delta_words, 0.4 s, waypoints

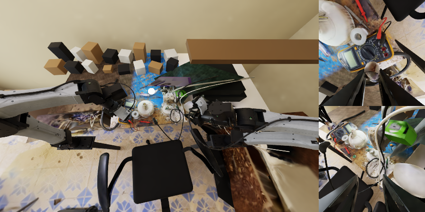R 172 487 205, -61 65 45, 67 12 74, 49. L -235 528 234, 3 99 13, -54 13 -83, 29. Camera 657, 1 89 45, 100 -1 0

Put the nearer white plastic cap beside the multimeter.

R left 82 down 38 near 5 tipnear 2 ccw 13 tipleft 1 close 13 L left 65 down 11 away 17 tipnear 4 ccw 17 tipright 2 close 29
